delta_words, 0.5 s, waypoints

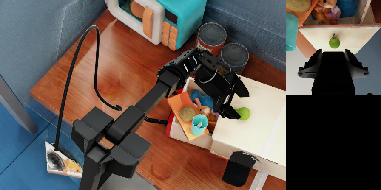R 198 751 317, 66 68 -31, 43 0 90, 47. Camera 915, 0 91 41, 100 0 0

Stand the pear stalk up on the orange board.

R right 14 down 34 near 7 tipaway 0 close 1
